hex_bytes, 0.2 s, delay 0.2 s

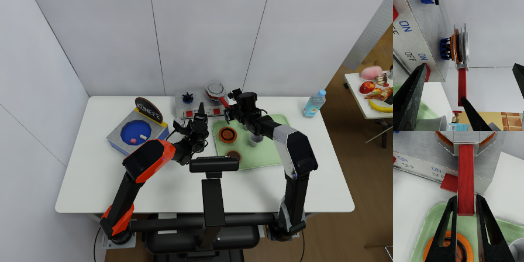R 156 819 635, -36 56 75, 90 1 43, 16. L 31 798 599, 8 12 99, 12 -99 11, 88. Camera 955, 1 85 53, 100 -1 0

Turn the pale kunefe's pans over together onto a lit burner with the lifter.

7F87FB808800800800FFF8008008008008008000E3
